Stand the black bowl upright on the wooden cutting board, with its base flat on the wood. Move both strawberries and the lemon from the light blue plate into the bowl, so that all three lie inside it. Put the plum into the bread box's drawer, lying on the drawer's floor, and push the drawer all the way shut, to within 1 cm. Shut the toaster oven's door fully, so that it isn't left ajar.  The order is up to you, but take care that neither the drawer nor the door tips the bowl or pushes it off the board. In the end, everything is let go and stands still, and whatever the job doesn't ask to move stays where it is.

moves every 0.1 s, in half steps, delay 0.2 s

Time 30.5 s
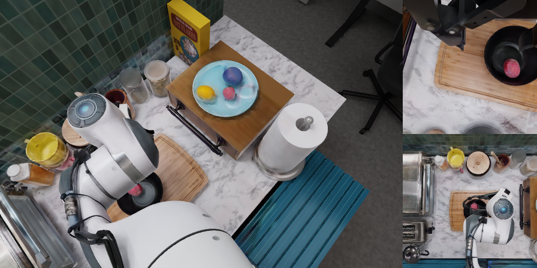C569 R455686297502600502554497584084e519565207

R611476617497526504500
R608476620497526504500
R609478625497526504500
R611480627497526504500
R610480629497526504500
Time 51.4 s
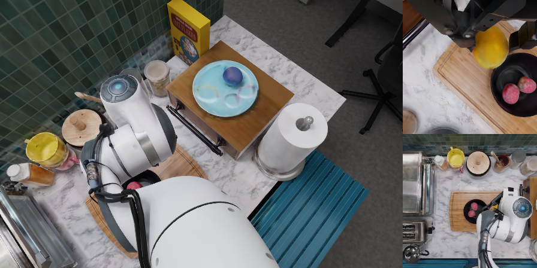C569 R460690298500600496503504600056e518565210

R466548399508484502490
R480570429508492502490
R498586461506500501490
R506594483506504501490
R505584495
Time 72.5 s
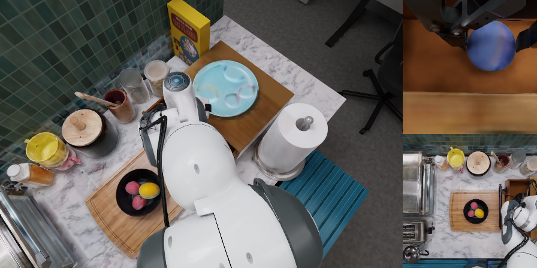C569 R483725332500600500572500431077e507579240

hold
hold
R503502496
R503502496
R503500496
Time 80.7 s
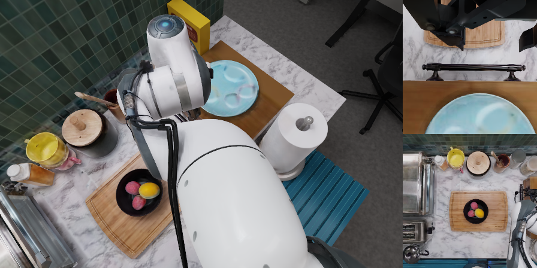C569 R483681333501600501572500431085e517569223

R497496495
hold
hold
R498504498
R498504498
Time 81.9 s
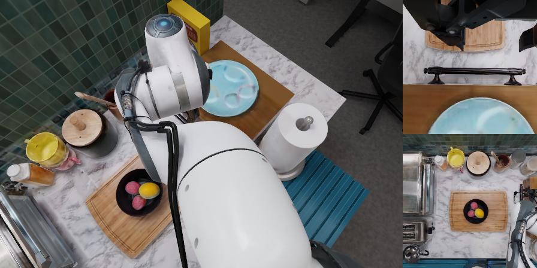C569 R482680332501600500572499431085e517568222

hold
hold
hold
hold
hold
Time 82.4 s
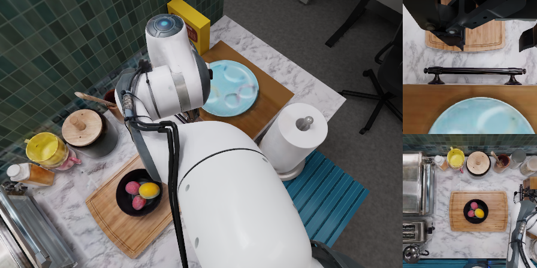C569 R482680332500600500572499431085e517568222

hold
hold
hold
hold
hold
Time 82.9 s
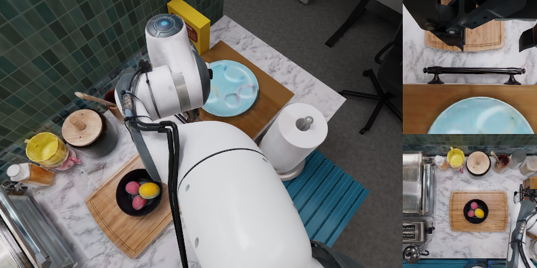C569 R482680332500600500572500431085e517568222

done
